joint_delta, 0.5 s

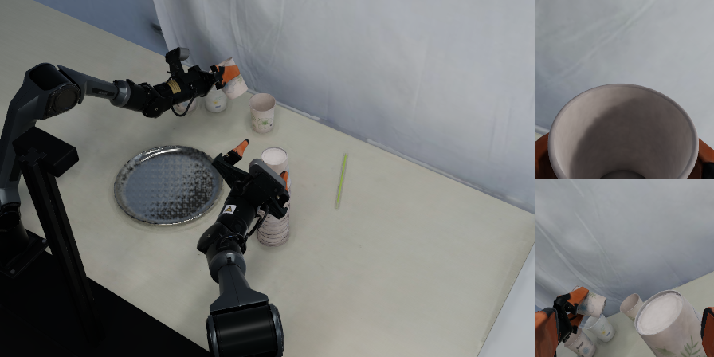R joints 37 53 -20 54 -38 -8, 282 -170 289, 97 24 -7, 16 -78 -61, 91. L joints -17 124 -76 6 -34 -43, 573 119 188, 94 -33 -13, -17 -75 64, 67. Camera -496 -666 1215, 59 36 -72, 53 -85 0

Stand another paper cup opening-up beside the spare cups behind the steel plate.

R421486556345560437501 L491530460395565792494
